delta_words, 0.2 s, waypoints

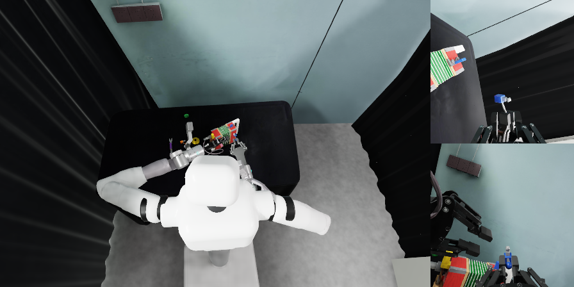R 107 1036 588, -25 -23 94, 90 -41 14, 9. L 52 1024 589, 84 15 51, 29 -93 -21, 27. Camera 1278, 0 88 48, 100 0 0

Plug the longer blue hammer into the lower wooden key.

R right 4 up 1 near 3 tipnear 4 ccw 3 tipleft 7 close 9 L left 14 down 15 near 2 cw 3 tipright 8 close 1
